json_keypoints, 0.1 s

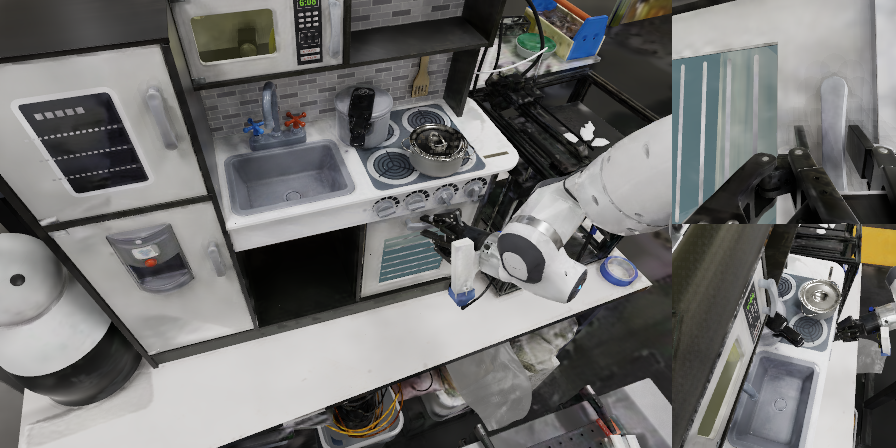R 607 82 389, 86 37 -35, 38 -1 92, 34. Camera 66 474 1151, 61 -19 -77, -30 -95 0
{"arm": {"points": [504.1, 37.2, 431.2, 596.6, 82.3, 363.8, 617.4, 82.0, 413.9]}}

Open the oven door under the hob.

{"arm": {"points": [503.9, 36.8, 433.5, 603.1, 82.2, 382.5, 610.8, 82.0, 401.3]}}
